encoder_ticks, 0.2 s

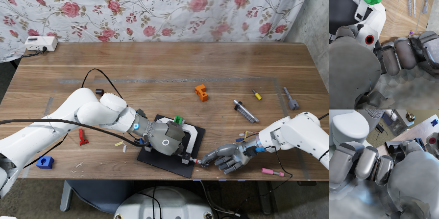R joints -45 -65 -30 -107 59 -63 36, 334 -137 63, -41 91 -9, 4 11 99, 13, tips -47 -143 236, -47 -164 236, -18 -133 140, 0 -134 138, 15 -145 126. L joints 15 47 56 -117 113 -56 30, 403 -26 107, 61 -26 -75, -34 -94 6, 42, tips -65 139 221, -67 193 221, -27 150 121, -12 153 121, 8 162 108. Camera 32 1 866, 55 -1 -84, -1 -100 0
1539,1307,1708,828,2721,1331,2453,13,-47,-143,236,-47,-164,236,-18,-133,140,0,-134,138,15,-145,126,2215,2578,2681,716,3328,1408,2384,42,-65,139,221,-67,193,221,-27,150,121,-12,153,121,8,162,108

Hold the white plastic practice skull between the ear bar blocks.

1539,1307,1708,828,2721,1331,2453,0,-47,-142,236,-47,-164,235,-18,-133,139,0,-134,138,15,-145,126,2219,2576,2687,721,3333,1414,2387,0,-65,139,221,-67,192,221,-27,150,121,-12,153,121,8,162,108
